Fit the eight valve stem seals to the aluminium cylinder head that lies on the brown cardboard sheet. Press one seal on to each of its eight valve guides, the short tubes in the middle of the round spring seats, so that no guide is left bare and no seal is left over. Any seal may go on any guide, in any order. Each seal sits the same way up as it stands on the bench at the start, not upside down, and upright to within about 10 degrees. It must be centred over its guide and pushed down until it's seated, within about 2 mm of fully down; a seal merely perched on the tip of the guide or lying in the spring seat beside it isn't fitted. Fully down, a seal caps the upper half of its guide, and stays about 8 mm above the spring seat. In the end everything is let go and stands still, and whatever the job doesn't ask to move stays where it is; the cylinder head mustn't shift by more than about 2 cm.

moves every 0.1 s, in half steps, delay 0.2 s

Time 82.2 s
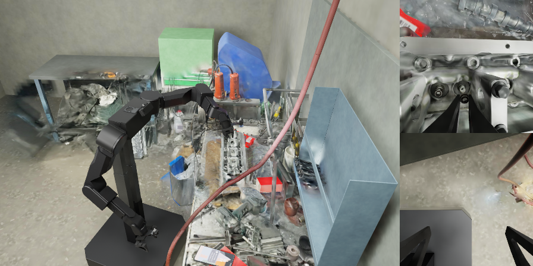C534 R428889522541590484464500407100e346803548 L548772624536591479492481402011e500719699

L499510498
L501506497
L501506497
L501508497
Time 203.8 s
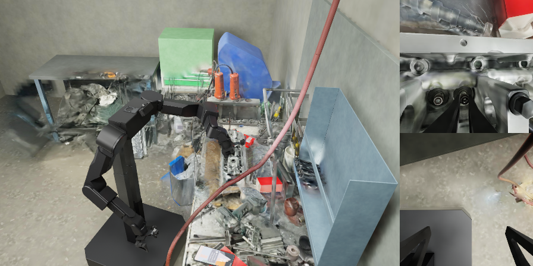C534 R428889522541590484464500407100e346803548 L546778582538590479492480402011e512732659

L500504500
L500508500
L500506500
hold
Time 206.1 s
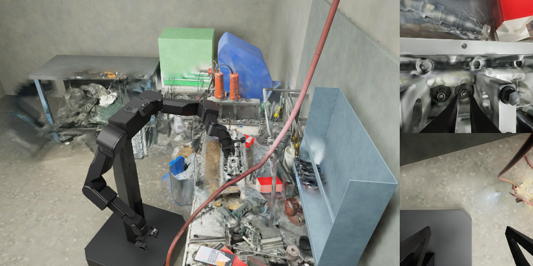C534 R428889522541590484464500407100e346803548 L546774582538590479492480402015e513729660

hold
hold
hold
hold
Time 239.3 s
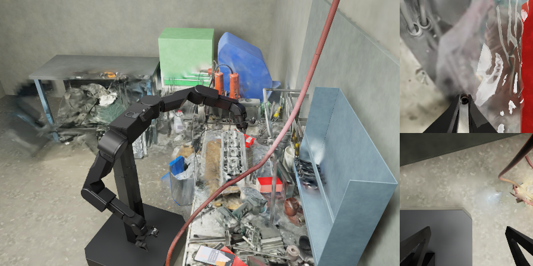C534 R429889523541590484464500407100e342809549 L574802682519592465440483422010e497726702

L499504503500498500495
L499504503500498500495
L498504501500500500506
L497504499
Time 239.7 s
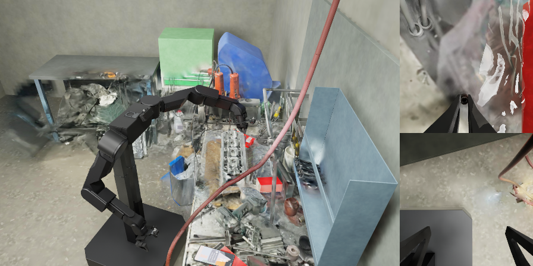C534 R429889523541590484464500407100e342809549 L575802682519592466440483422009e497726702

L496504501
L498502501
L497504499
L497494499
L497484499
L499462498
L501440497
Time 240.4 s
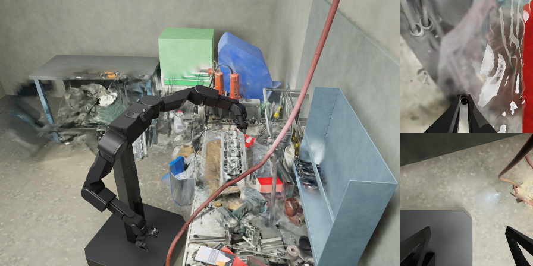C534 R429889523541590484464500407100e342809549 L575802682519592466440483422010e497725702

L510406498
L512384498498498494500
L504372488495496493500
L494364474493496492500
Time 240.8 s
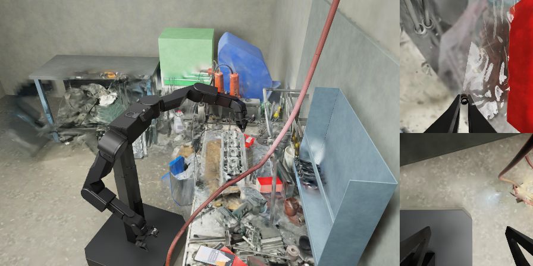C534 R429889523541590484464500407100e342809549 L573793684516594469441484421010e495721705

L473376451493494492500e445468553
L457390431493494492500e442478554
L437404413495498493500
L434406410495496493500
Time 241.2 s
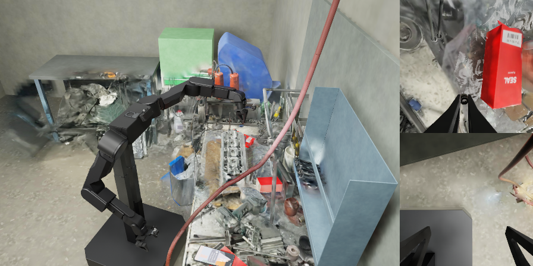C534 R429889523541590484464500407100e342809549 L570773680520593469448483416010e487714713

L433408403495496491500
L435414403495494493500
L449434406497496493500
L466450410497498493500
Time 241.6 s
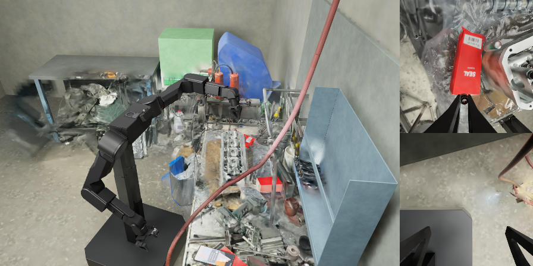C534 R429889523541590484464500407100e342809549 L559759665523593470457482412010e480710719

L475462413498498494500
L484464435498502494500
L488468436497502493500
L495474431496492495500
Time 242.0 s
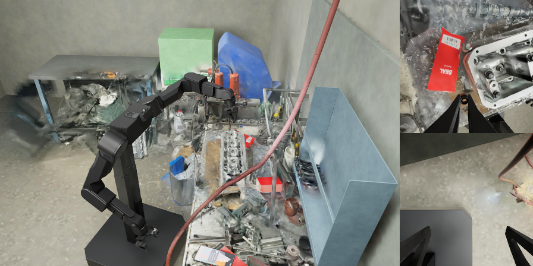C534 R429889523541590484464500407100e342809549 L552754651526592472462483409010e481708716

L490476412498496494500
L492478428498502494500
L490482435499500496500
L495484436497492497500
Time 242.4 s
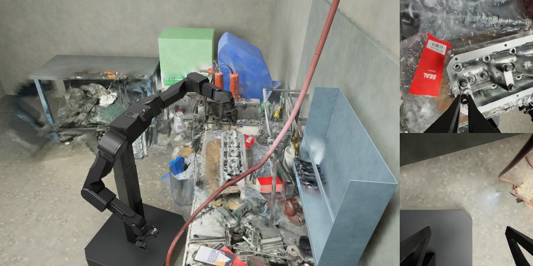C534 R429889523541590484464500407100e342809549 L551752639529592473466483407010e487705711

L490486414497496497500e541498446
L489490431e532504460
L488494436499498498500
L495488436499490498500
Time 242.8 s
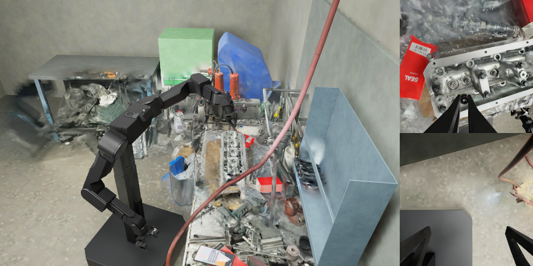C534 R429889523541590484464500407100e342809549 L550751627531591473471482406010e493704703

L490486412499496496500
L491488433
L492492441497498499500
L496490439496490500500
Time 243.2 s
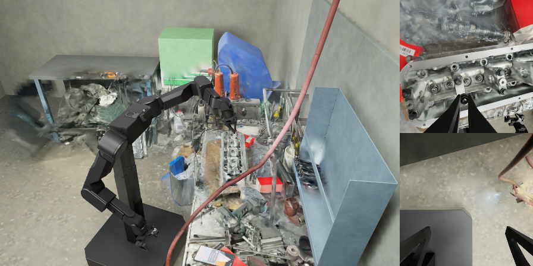C534 R429889523541590484464500407100e342809549 L549751615534591475476483404010e499703693

L490490414497492499500
L494488434e525508443
L497488441497496499500e521512449
L501490442495490498500
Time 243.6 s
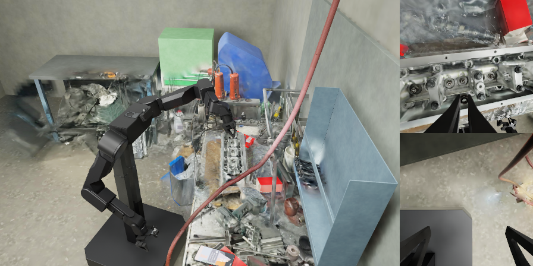C534 R429889523541590484464500407100e342809549 L547751603535591477480483403010e504704682

L496490418497492499500
L494488434
L497488441497496499500
L501488442496490500500
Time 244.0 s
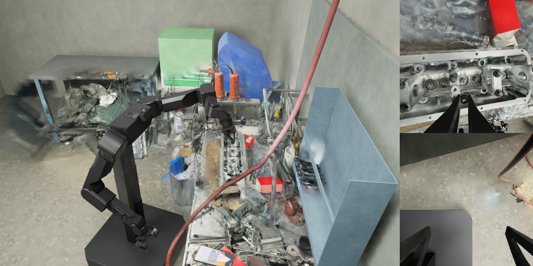C534 R428889523541590484464500407100e342809549 L546751591537590478485483403010e508706670

L495490420496492500500
L492492435
L498492443
L504492443497494499500
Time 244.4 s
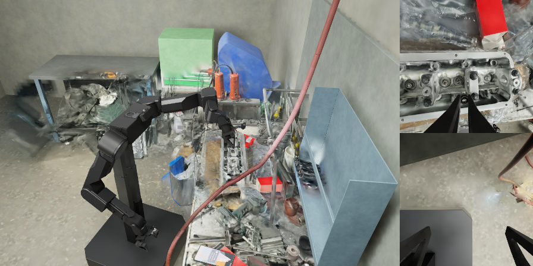C534 R428889523541590484464500407100e342809549 L545751579539590479489482402010e510707657

L499494432498494501500
L491516426
L501534442
L505528468
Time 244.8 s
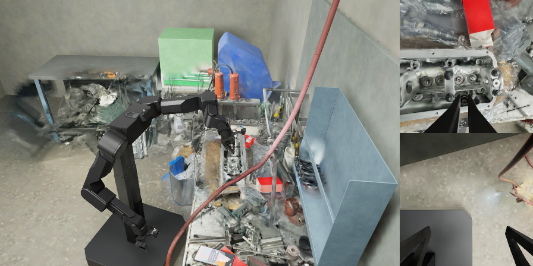C534 R428889523541590484464500407100e342809549 L544752568538590479490481402010e511708646

L504536481
L509540486
L504556483
L499536485
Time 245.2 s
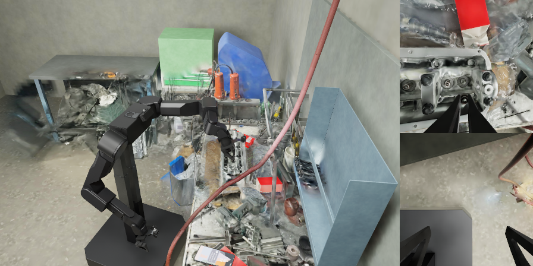C534 R428889523541590484464500407100e342809549 L544760562539590479491481402010e511714640

L501516485
L507508484496500495500
L503520486
L499524487
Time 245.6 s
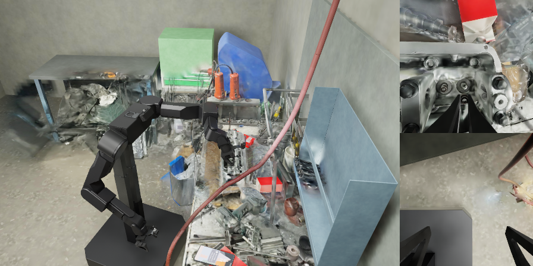C534 R428889523541590484464500407100e342809549 L544769561539590480492482402010e512722638

L502504489
L505496492
L505498490
L503506490
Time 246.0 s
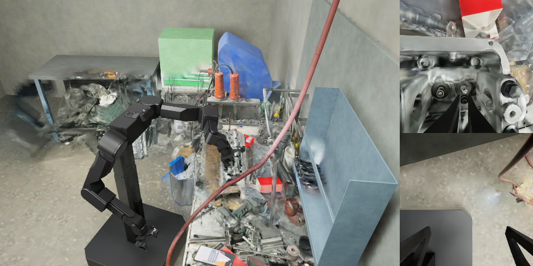C534 R428889523541590484464500407100e342809549 L544774561538590480492482402010e512726638

L503504490
L503500490e499492498
L503500492e499492498
L504496494
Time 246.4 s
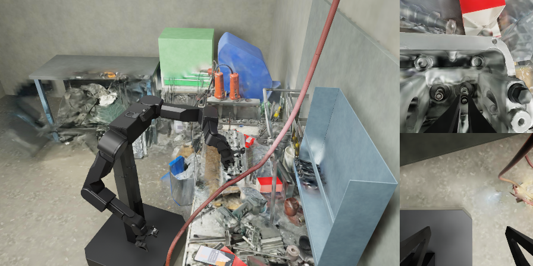C534 R428889523541590484464500407100e342809549 L544776560539590480492481402010e512728637

L507492495
L507490495
L507490495
L507490495
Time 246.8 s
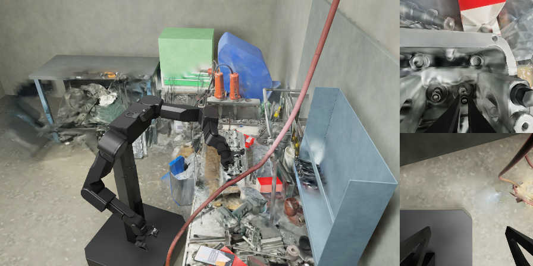C534 R428889523541590484464500407100e342809549 L544777560538590479492481402010e512728637

L505490496
L505490496
L505490496
L503492497
L503492497
L501492497
L501496497
hold
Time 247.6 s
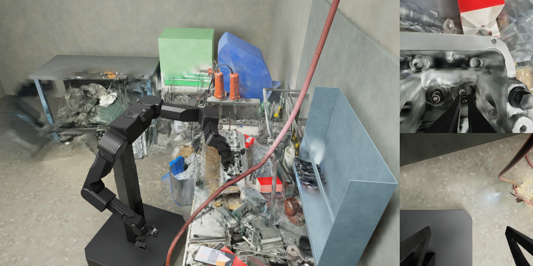C534 R428889523541590484464500407100e342809549 L544777560538590479492481402010e512727637

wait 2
L503500501
L505500502
L505504502
L503508503
L501510504
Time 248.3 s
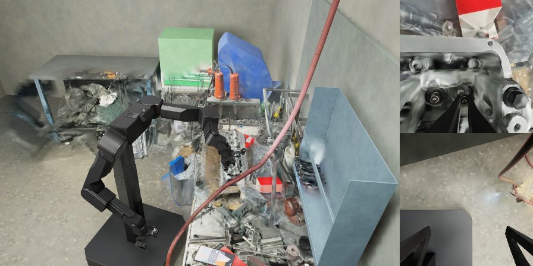C534 R428889523541590484464500407100e342809549 L545776559539590479491480402009e512727637

L500514504
L500514504
L498516505
L497520503
L497524503
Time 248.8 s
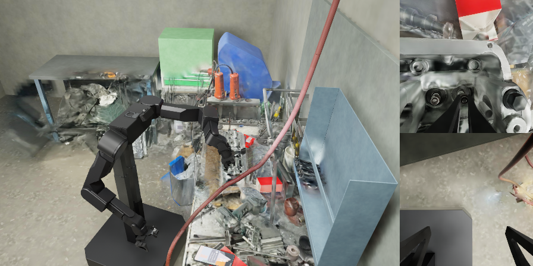C534 R428889523541590484464500407100e342809549 L545776559540589479491480402009e512727637

L497522503
L497518503
L500516504
L499514503
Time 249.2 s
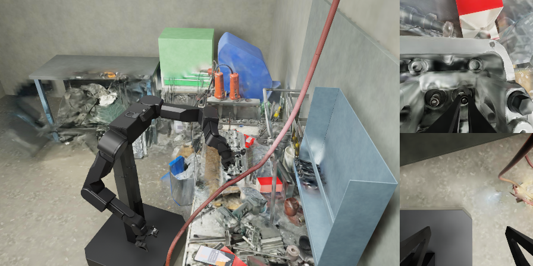C534 R428889523541590484464500407100e342809549 L545777559540589479491481402009e512728637

L500512504
L500510504
L499510503
L496510501
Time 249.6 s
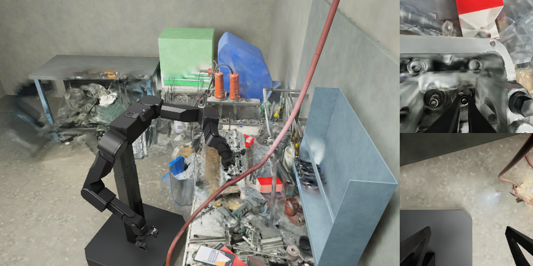C534 R428889523541590484464500407100e342809549 L545778559540589479491480402009e512728637

L496508501
L499508503
L498506501
hold
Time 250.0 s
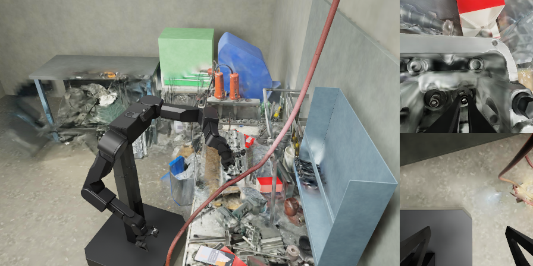C534 R429889523541590484464500407100e342809549 L545779559539589478492480402009e512729637

hold
L501496502500500500514
L501494502
L500488500
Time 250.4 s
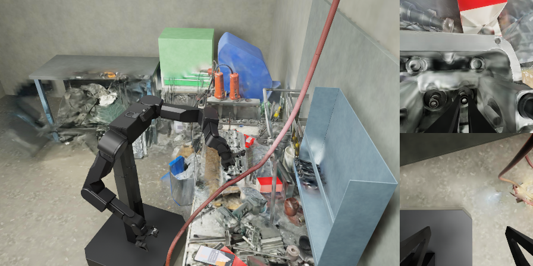C534 R429889523541590484464500407100e342809549 L545779559539590479492480402011e512729637

L500482500500500500494
L501474504500500500495
L502464506501500497495
L506458510
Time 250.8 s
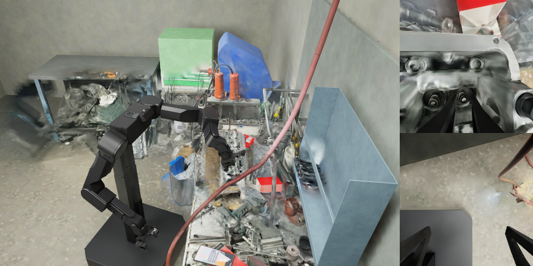C534 R429889523541590484464500407100e342809549 L545779559538590478491480402017e512729637

L505456513
L504470511
L505480507
L501488502
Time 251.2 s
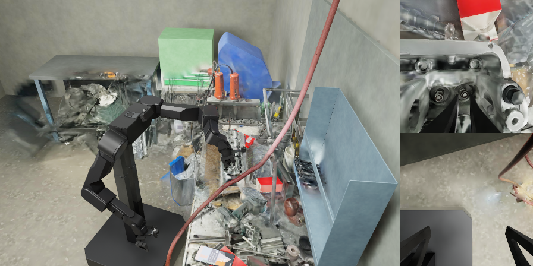C534 R429889523541590484464500407100e342809549 L545774560539590479491481402014e512725638

L501488502
L501488502
L501488502
L501488502
L501492502
hold
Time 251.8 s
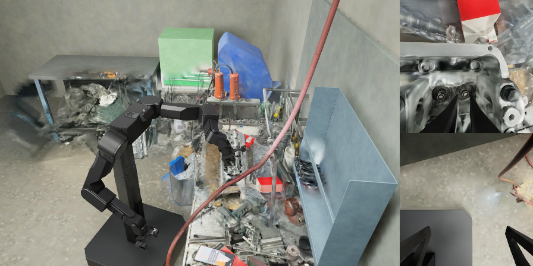C534 R429889523541590484464500407100e342809549 L545773561539589479491481402014e512724639

hold
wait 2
L501490502
L500480504
L500456506
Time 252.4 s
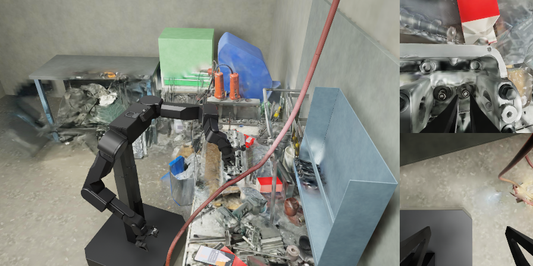C534 R429889523541590484464500407100e342809549 L545772561539589479491481402014e512723639

L498440507
L499418509
L496406512
L494406534506500493500
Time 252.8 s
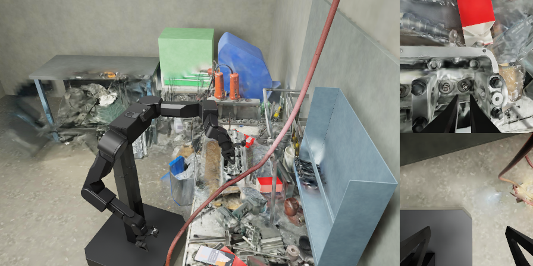C534 R429889523541590484464500407100e342809549 L544763562539590479492481402014e511715640

L490414553514502491500
L487430571519504488500
L486442580523504487500
L482458571519506488500
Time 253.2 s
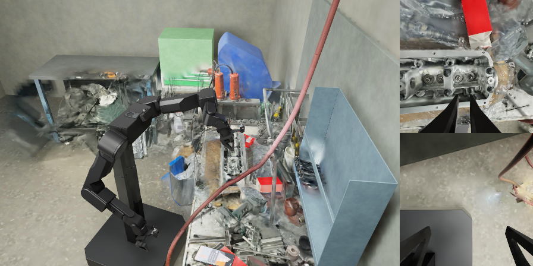C534 R428889523541590484464500407100e342809549 L542745570541590484490487401014e508699645

L486464559514504491500e477458541
L487478539507504497500
L495486527
L496494512
